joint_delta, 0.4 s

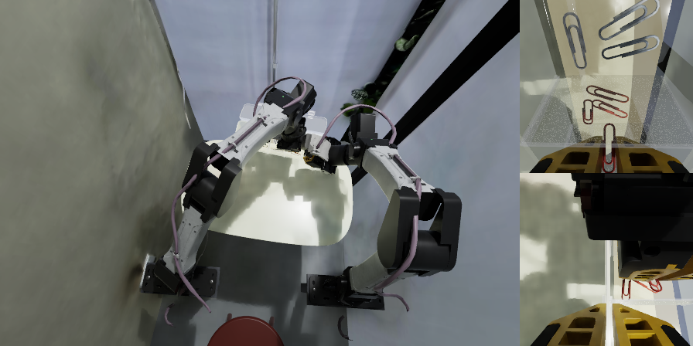R joints 0 101 63 -32 -44 -77, 368 -111 94, 24 70 -68, 97 -15 19, 2. L joints -34 133 119 -62 10 -114, 412 -76 85, 11 -27 -95, 97 -17 16, 7. Camera 8 16 817, 38 2 -92, 7 -100 1

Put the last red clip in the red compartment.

R500500500500500500498 L502492497501501502515
